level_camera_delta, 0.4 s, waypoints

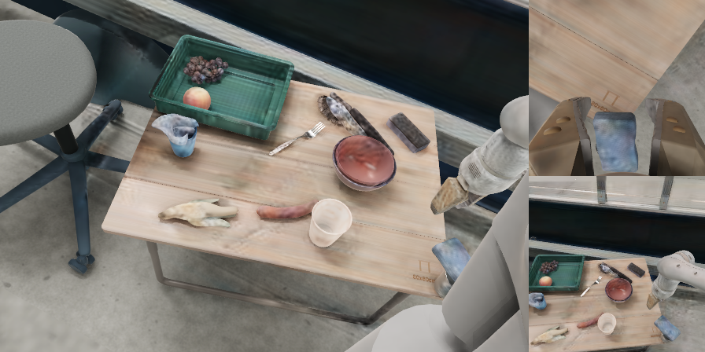R 477 712 440, -9 100 -4, 94 10 34, 70. Camera 859, 10 82 56, 99 -12 0

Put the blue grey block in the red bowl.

R516498447502499493513
